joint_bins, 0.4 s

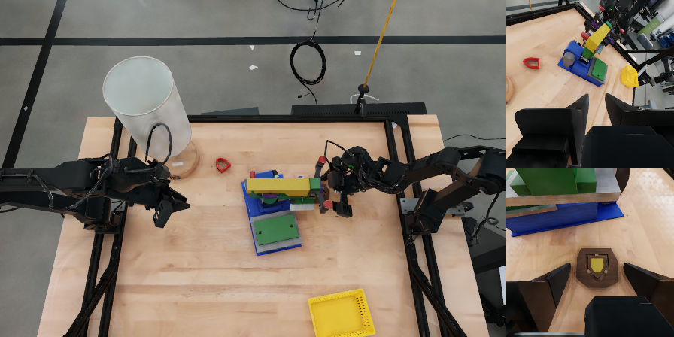R joints -32 88 15 23 -21 -24, 101 -186 14, 1 69 -72, 100 -1 0, 79. L joints 3 45 40 -35 2 -37, 1 199 214, -1 -77 -64, -77 -41 49, 22. Camera -271 15 1049, 40 1 -92, 1 -100 -1

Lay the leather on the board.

129 129 127 131 129 129 241 128 128 128 128 128 128 74
